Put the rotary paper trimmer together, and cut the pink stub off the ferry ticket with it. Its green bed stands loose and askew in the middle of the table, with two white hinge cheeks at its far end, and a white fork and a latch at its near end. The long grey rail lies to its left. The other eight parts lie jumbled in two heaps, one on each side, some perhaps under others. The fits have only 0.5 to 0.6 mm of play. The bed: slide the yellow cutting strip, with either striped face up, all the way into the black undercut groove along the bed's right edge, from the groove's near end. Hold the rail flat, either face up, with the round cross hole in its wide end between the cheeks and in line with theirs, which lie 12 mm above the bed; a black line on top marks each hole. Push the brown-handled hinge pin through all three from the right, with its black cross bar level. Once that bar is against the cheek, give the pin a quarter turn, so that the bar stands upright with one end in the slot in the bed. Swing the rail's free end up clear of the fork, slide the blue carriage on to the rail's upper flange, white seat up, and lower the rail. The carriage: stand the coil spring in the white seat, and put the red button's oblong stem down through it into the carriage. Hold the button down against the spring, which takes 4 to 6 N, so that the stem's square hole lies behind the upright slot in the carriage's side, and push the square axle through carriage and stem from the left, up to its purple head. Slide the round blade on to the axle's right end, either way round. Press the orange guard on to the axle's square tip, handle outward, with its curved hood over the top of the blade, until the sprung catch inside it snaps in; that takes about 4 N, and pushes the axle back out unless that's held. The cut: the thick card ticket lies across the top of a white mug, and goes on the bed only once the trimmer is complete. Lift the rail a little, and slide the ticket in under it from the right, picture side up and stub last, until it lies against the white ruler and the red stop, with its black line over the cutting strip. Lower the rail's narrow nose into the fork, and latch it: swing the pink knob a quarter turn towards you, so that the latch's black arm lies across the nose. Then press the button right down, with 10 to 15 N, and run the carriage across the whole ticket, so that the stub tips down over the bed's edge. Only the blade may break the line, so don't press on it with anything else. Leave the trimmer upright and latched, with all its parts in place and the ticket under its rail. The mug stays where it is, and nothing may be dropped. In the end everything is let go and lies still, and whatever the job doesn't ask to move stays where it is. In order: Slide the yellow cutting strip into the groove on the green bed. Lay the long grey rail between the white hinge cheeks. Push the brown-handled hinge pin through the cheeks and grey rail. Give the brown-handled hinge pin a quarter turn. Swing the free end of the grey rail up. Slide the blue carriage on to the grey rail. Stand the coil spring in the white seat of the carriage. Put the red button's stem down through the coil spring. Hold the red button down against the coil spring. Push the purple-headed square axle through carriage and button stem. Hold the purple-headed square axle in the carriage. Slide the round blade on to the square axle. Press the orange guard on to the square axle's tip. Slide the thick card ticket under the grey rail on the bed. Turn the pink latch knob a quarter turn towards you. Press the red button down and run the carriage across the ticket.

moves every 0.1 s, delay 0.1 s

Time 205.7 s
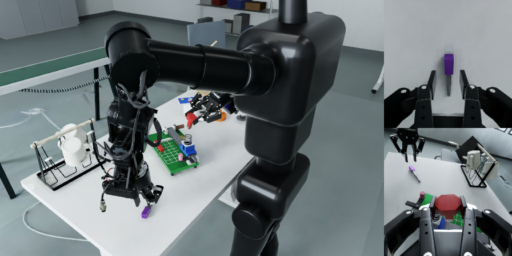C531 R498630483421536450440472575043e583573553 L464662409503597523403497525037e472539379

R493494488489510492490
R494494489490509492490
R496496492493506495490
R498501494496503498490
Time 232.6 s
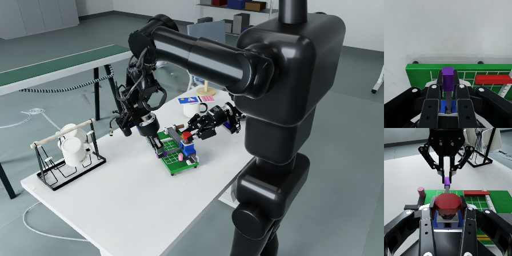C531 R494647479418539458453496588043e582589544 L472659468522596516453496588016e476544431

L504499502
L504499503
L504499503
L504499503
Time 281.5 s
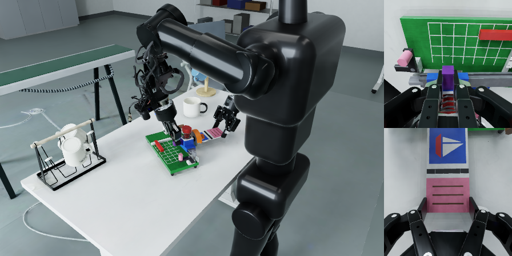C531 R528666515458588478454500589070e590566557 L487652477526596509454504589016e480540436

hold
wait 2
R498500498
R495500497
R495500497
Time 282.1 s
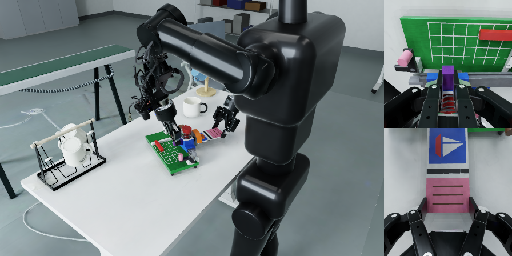C531 R528666514457588478454500589070e589566556 L487652477526596509454504589016e480540436

R495500498
R494500498
R495500498
R495500498
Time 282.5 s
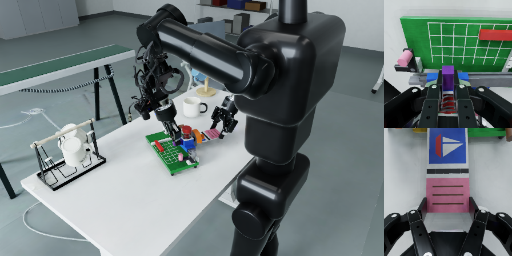C531 R525666513457588478454500589070e587567556 L487652477526596509454504589016e480540436

R494500498
R494500498
R495500498
R494500498
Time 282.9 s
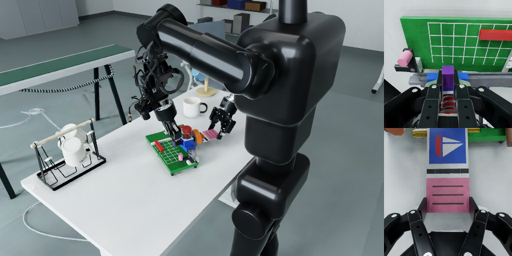C531 R523666512457588478454500589070e585568555 L487652477526596509454504589016e480540436

R494500498
R494500498
R494500497
R495499498
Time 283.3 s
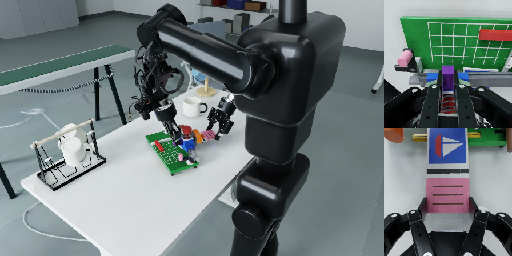C531 R521666511457588478455500589070e584569554 L487652477526596509454504589016e480540436

R495499498
R494500498
R495500498
R495500498
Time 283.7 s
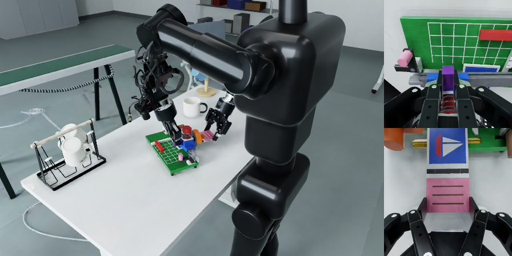C531 R519666509457588478454500589070e582569554 L487652477526596509454504589016e480540436

R494500498
R494500498
R494500498
R494500497
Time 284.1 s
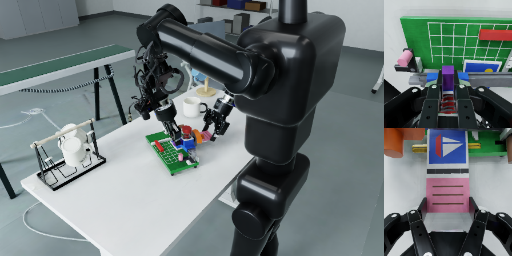C531 R516666508457588478454500589070e580570553 L487652477526596509454504589016e480540436

R495500498
R495500498
R494500498
R494499498
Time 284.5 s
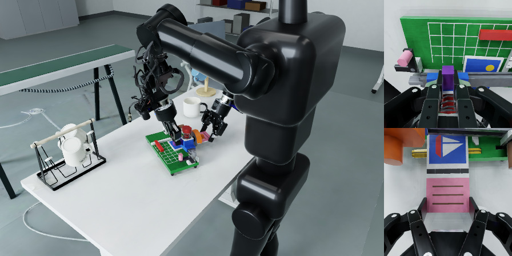C531 R514666507457588478455500589070e578571552 L487652477526596509454504589016e480540436

R495500498
R494500497
R495500497
R495500498
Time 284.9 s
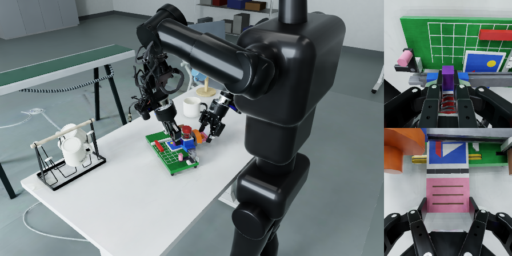C531 R512666506457588478454500589070e576571551 L487652477526596509454504589016e480540436

R494500498
R494499498
R495499497
R495500497
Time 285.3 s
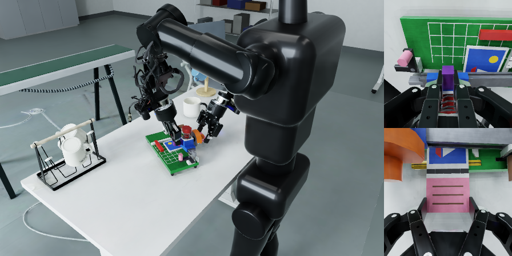C531 R510666505457588478455500589070e575572550 L487652477526596509454504589016e480540436

R495500498
R495500499
R495500498
R496500498
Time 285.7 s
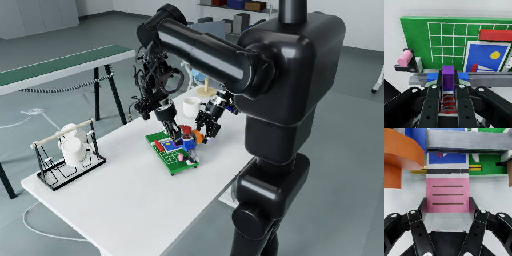C531 R507666504457588478455500589070e573572549 L487652477526596509454504589016e480540436

R497500498
R497500498
R497500498
R497500498
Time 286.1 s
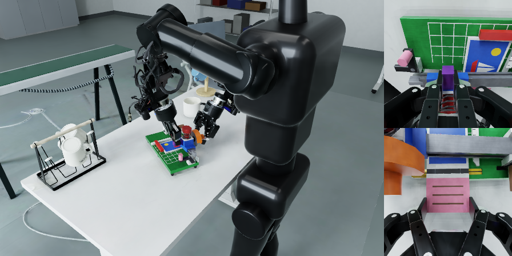C531 R506666503458588478455500589070e572573548 L487652477526596509454504589016e480540436

R500500500
R500500500
hold
hold
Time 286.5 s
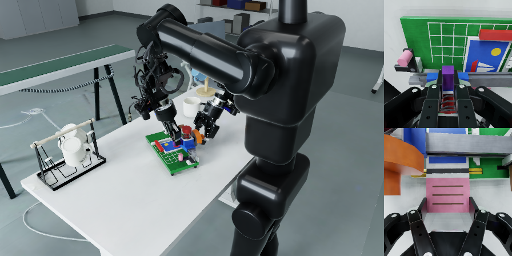C531 R506667503458588479455500589070e572573548 L487652477526596509454504589016e480540436

hold
R499499500500500500508
R498498501
R497498502
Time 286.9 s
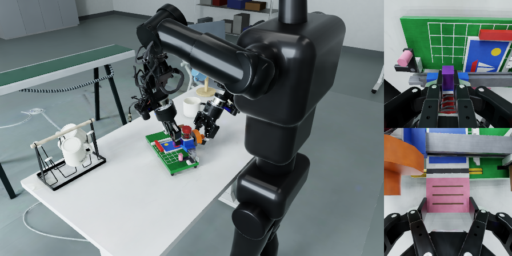C531 R506667503458588478455500589070e572573548 L487652477526596509454504589016e480540436

R497498503
R496499504
R495499504
R495499505
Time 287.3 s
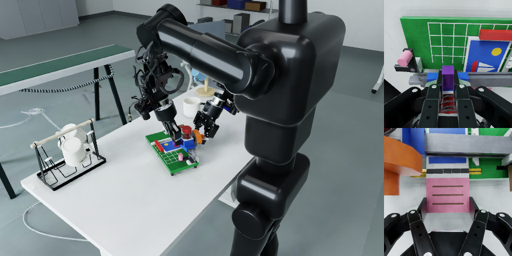C531 R506666504458588478454501589070e571572548 L487652477526596509454504589016e480540436

R495499504
R495498504
R495498505
R494498505
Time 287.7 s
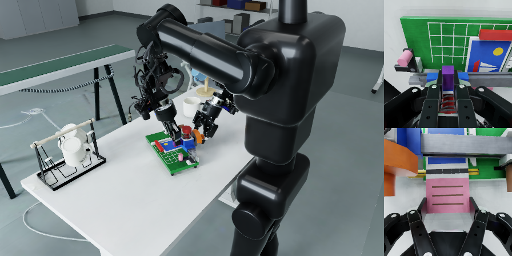C531 R505667505459588478454501589070e571572548 L487652477526596509454504589016e480540436

R494498506
R500500500500500500500
R500500500
hold
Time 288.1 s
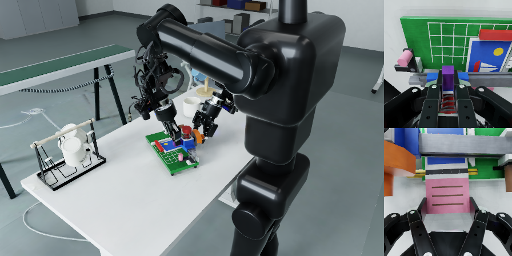C531 R505667505459588477454501589070e571572548 L487652477526596509454504589016e480540436

hold
R500500501
R501500501
R501500501500501500500
R500500502500503500500
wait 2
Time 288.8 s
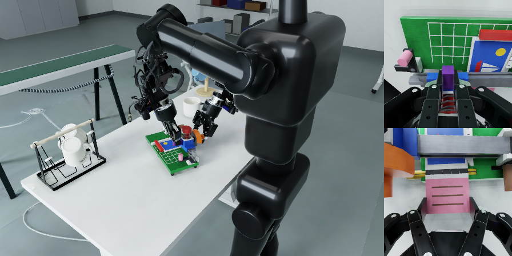C531 R505666505458588478456501590070e572572548 L487652477526596509454504589016e480540436

hold
R500500501
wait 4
R499501501
R499501502500499500500
R498500502
R498500502
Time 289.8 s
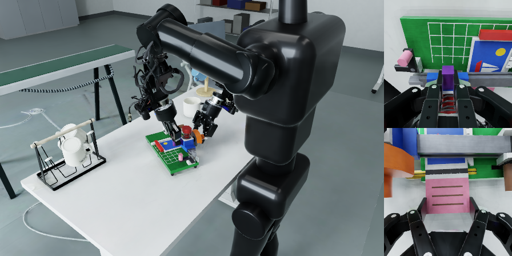C531 R505667505458588478456502590070e572572548 L487652477526596509454504589016e480540436

R499500502501499500500
R498500502
R498500502
R499500502
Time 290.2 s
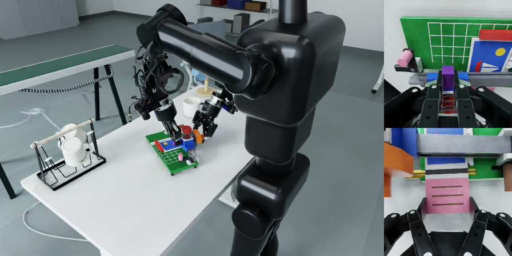C531 R505667506459588478455502589070e571572548 L487652477526596509454504589016e480540436

R499500502
R499500502
R498500502
R498500502
R499500502
R500500500
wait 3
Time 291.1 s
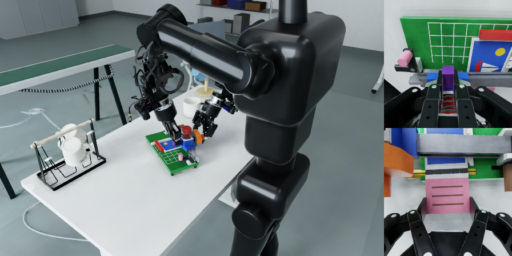C531 R505667506459588478455501589070e571572548 L487652477526596509454504589016e480540436

hold
L500502500501500500490
L500504500502500501490
L501505499503500502490
L501505499503500501490
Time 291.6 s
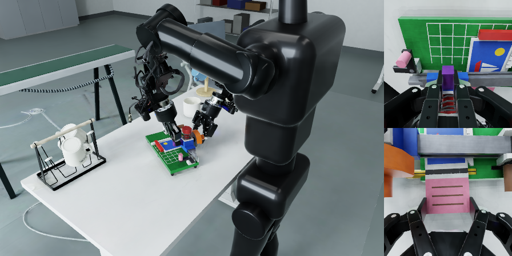C531 R505667506459588478455501589070e571572548 L487653477525596511454502589016e480540436

L500505499502500501490
L500505499502500501490
L501505499503499501490
L500505498503499502490
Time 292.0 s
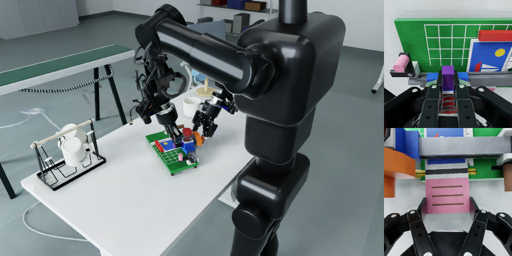C531 R505667506459588478455501589070e571572548 L487655477523596515454498589016e479540435

L500506498
L500506498502500501490
L500504498
L501502497
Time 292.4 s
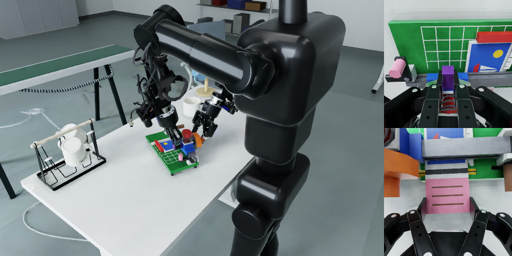C531 R505667506459588478455501589070e571572548 L487656477521596519454493589016e479540434

L502502497
L502502497
L501502497
L501502498
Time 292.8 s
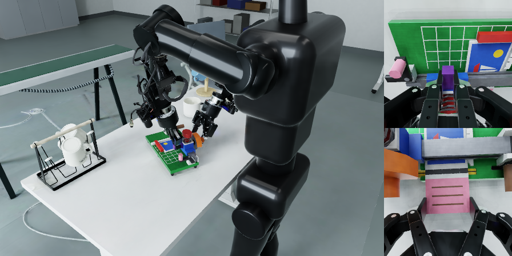C531 R505667506459588478455501589070e571572548 L487656477521596519454493588016e478540434

L501502498
L500500500
L500500500
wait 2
R501499500 L500500501500500500515
R501499499 L500500500500500500515
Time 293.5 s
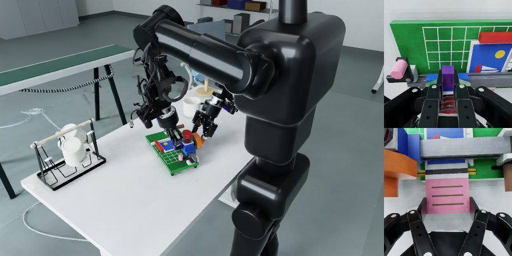C531 R505667506459588478455501589070e571572548 L487656477522596519454493589017e478540434

R501499499499500499517 L500500501500500500512
R501499499499500499517
R501500499499500499512
R502501497
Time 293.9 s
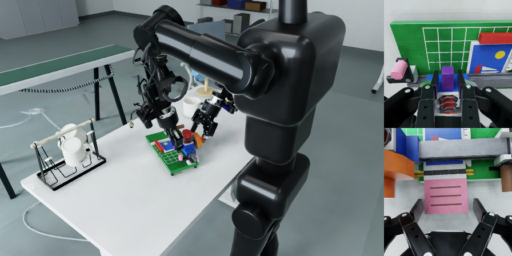C531 R504666506458588478455501589086e571572548 L487657477521596518454493589030e478540434

R502500497
R502500497
R502500498
R504480499500500501500 L499483495501498499500
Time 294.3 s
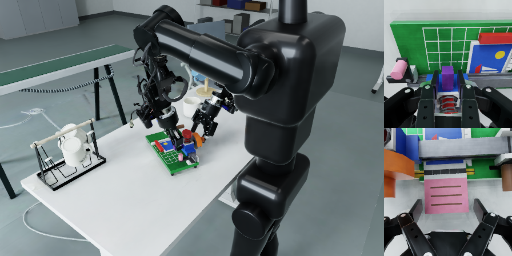C531 R505666506459588478455501589087e572571549 L487657477521596518454493589030e478540434

R506460501 L498466490501495499500
R502458493497499507471 L499475485501490498506
R499465484494499513471 L504492480501487497506
R502481487495500508481 L504500484500491498500
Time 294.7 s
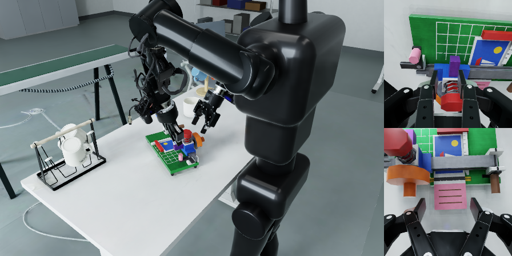C531 R506653504453585475455501589069e576566552 L488649472522595521445494583033e477533428

R501485485495500509500 L504500484501490498500
R498482480493499514500 L506500480502486497500
R500481475492499514500 L506507478500486496500
R500481477492500514500 L505512483500489497500
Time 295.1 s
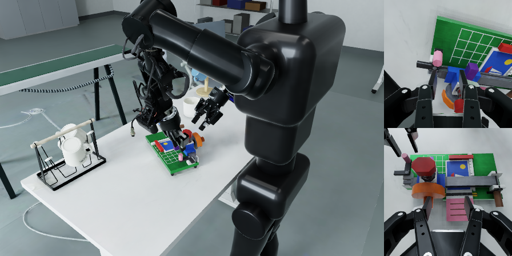C531 R505645496439572468453500589059e582567554 L490649465522594526432496573035e474532422

R500481475492499514500 L503517489500494498500
R501483475492499514500 L502520495
R495493478494500510500 L499512499
R490505482496500505500 L501504499
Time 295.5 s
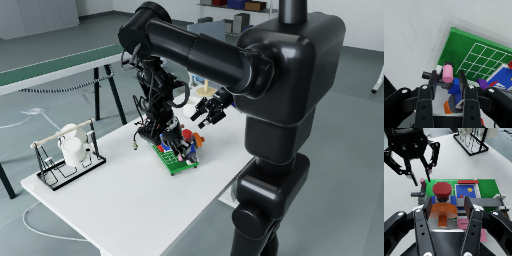C531 R503637487425554461453498588059e585573554 L491656461522593528426498567035e472537420

R491505490
R493507494
R491509495
R491508494
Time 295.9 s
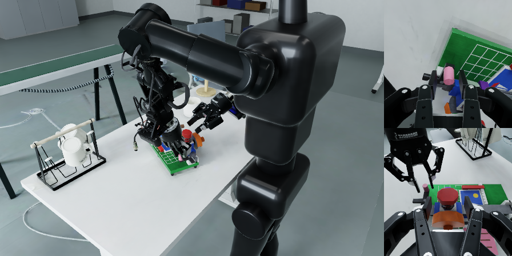C531 R500640483424551460453499588059e582577551 L491656461522593528426498567035e472537420

R495504496
R496503497
R495504498
R494504497
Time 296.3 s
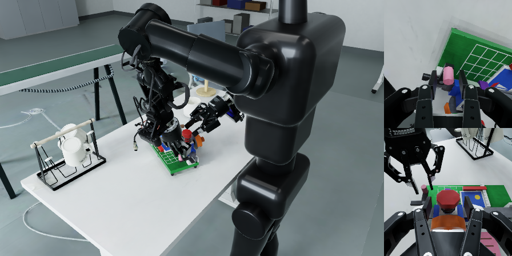C531 R498642481424551460453499588059e580579549 L491656461522593528426498567035e472537420

R494504497
R495504497
R496504497
R497502498
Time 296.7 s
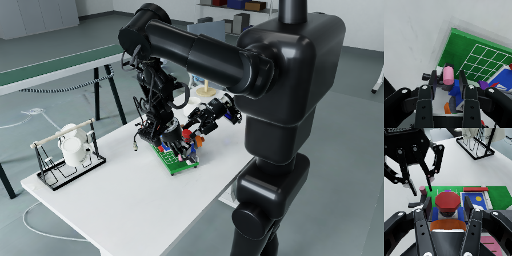C531 R496644480424551460453499588059e578581548 L491656461522593528426498567035e472537420

hold
Re504504500
Re504504500
hold
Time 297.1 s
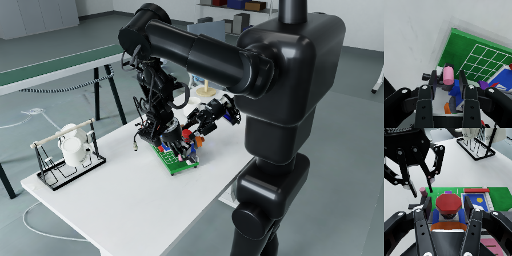C531 R495644479424551459452499588059e578582547 L491656461522593528426498567035e472537420

hold
hold
L500500500500500500484
L500500500500500500484
